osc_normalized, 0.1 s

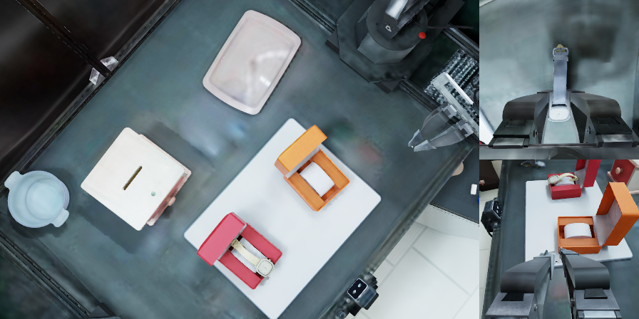R -167 -264 185, 15 84 -51, 99 -17 2, 0. L -182 290 19, 1 1 -100, 24 97 1, 13. Camera 11 13 848, 7 -7 -100, -76 -65 0

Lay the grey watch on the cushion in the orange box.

[0.000, 0.000, 0.000, 0.000, 0.000, 0.000, 1.00, 0.002, 0.005, 0.051, 0.000, 0.000, 0.000, 0.91]
